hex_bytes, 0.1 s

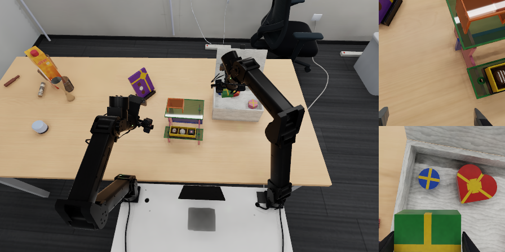R 167 736 639, -4 90 42, 100 1 9, 54. L -211 714 460, 23 76 61, 93 1 -36, 70. Camera 905, -1 86 51, 100 2 0

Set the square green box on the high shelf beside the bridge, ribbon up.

7D47677FA8147F87F78168008008008008008002FD
